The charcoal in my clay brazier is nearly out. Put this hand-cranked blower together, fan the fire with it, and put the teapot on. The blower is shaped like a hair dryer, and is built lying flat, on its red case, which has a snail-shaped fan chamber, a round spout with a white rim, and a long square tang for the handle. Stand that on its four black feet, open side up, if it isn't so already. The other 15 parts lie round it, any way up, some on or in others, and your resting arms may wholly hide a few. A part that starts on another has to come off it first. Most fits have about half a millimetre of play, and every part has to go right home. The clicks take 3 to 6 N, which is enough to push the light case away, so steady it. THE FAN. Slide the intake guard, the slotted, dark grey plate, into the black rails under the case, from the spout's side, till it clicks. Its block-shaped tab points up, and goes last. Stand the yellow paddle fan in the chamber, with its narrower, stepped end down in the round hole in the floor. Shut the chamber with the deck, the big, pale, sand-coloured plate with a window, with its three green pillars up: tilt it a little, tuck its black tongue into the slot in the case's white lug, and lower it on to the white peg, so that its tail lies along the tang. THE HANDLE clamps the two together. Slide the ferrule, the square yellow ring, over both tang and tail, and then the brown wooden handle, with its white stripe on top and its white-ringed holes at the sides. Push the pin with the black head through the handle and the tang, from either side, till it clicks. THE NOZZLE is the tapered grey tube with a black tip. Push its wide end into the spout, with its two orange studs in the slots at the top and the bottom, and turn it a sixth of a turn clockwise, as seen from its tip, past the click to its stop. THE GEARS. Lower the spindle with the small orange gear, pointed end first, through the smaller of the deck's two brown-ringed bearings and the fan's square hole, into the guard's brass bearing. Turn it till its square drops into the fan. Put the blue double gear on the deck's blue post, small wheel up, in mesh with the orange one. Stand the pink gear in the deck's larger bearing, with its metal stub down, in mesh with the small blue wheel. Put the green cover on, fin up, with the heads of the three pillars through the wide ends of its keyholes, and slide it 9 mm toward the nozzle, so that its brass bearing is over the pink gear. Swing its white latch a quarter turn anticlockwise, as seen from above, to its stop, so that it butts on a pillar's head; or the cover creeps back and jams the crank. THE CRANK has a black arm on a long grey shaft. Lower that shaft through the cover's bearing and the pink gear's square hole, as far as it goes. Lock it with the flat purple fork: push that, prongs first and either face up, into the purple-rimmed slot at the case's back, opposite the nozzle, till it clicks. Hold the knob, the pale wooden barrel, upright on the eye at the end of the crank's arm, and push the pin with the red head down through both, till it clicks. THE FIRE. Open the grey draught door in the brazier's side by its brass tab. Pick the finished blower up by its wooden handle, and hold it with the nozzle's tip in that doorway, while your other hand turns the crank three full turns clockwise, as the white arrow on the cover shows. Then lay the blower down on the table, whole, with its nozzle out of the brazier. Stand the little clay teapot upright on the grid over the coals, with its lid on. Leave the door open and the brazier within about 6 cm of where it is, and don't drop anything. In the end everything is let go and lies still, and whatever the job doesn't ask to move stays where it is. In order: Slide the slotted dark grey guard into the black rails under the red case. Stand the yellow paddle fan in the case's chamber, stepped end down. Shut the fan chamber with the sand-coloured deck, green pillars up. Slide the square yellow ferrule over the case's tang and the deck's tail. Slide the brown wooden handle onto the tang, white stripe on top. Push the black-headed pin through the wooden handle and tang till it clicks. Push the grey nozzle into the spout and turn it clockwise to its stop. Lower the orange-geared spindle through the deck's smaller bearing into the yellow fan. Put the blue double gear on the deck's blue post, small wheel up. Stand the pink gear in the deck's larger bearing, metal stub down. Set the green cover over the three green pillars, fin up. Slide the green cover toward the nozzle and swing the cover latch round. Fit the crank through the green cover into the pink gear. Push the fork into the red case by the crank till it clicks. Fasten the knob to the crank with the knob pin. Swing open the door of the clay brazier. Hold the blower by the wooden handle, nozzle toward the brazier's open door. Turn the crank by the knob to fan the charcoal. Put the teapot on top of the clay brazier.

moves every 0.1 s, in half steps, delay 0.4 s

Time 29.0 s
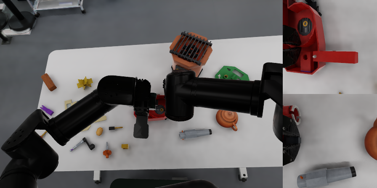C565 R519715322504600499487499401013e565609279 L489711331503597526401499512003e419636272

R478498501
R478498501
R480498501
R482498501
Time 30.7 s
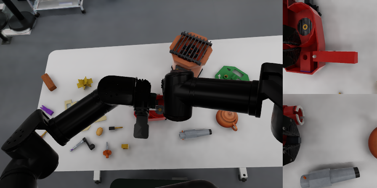C565 R518715322503600499488499401019e565609279 L489712331503597525401500513010e419636272

hold
R502486500 L498486500
R500472500 L499472496
R497448504 L497450491
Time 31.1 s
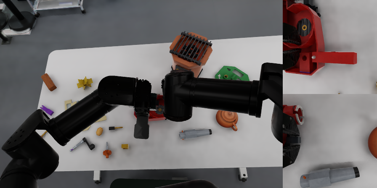C565 R518715322503600499488499401020e565609279 L490712331503597526401500513010e420636272

R495434503 L498436490
R497454506 L500456498
R497482504 L502482502
hold
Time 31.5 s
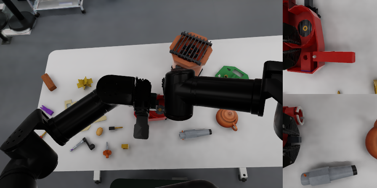C565 R518710321504600498488499401020e566606280 L489707329503597525401499513009e419635272

hold
hold
L486474502500498498500
L475450502501496496500
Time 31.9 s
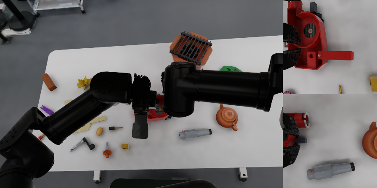C565 R518704322503600499488500401020e567602280 L489701329503597526401500513009e416634272

L453454513503492492500
L440472521504490488500
L434486520502488488500
L434492518500490488511
L434494518500490486511
L430496522502488488509
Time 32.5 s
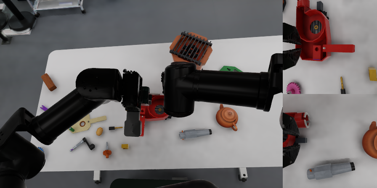C565 R517704322503600499488499401020e567602280 L481694331507596527400505508009e409631270

L432496520502488488500
L432496520502488488500
L430496520502488488500
L430498522502488488500
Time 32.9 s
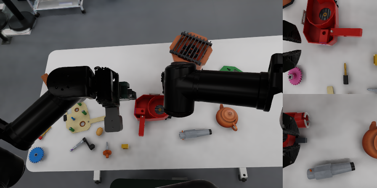C565 R517704322503600499488499401020e567602280 L468692335513595528401514500019e398629264

L426498521500488488500
L428498521500488490500
L428498521502486488500
L430498522502488488500
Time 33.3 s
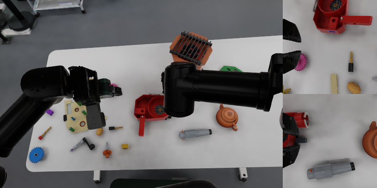C565 R517704322503600499488499401020e567602280 L455691339520593531403523493020e389626259

L424500521500488490500
L426498523500488488500
L426496523502486488500
L426498521502486490500
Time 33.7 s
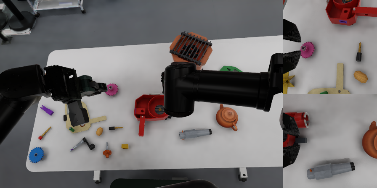C565 R517704322503600499488499401020e567602280 L442690343526591533406532486020e383622254

L428500519502488490500
L432500520502488490500
L438498519499490492500
L453498517501492492500e503502505
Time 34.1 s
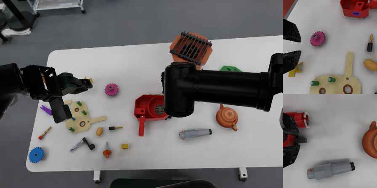C565 R517704322503600499488499401020e567602280 L428689347531588537411540478020e380619251

L467504519501492494500e507508507
L481514515501494494500
L488516512
L488512510
